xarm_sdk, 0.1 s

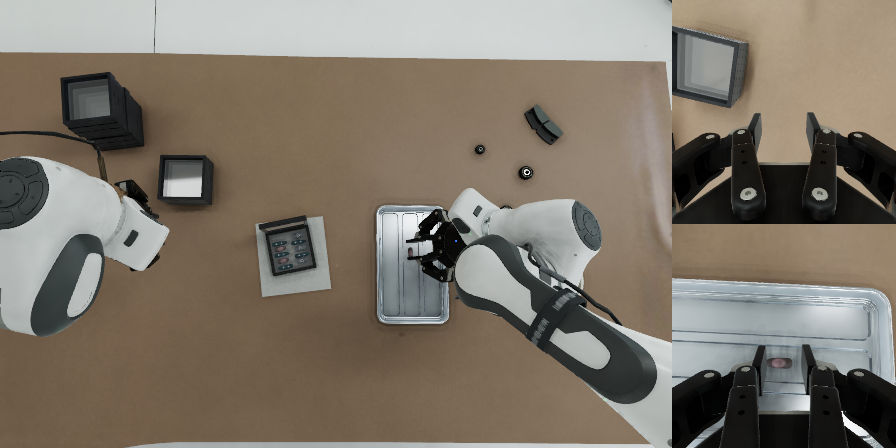R 507 -172 31, -2 51 -86, 100 5 0, 31. L 526 297 151, 3 1 -100, -97 -23 -3, 44. Camera 427 7 886, 15 -3 -99, 0 -100 3
right.set_servo_cartesian([506.7, -172.2, 30.9, 179.7, -30.4, 92.8])
right.set_gripper_position(299)
left.set_servo_cartesian([526.3, 297.3, 151.0, -178.0, 0.0, -76.7])
left.set_gripper_position(430)

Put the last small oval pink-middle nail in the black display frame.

right.set_servo_cartesian([502.7, -169.5, 29.9, 180.2, -31.9, 91.9])
right.set_gripper_position(298)
left.set_servo_cartesian([526.5, 297.1, 150.8, -178.0, 0.0, -76.8])
left.set_gripper_position(427)
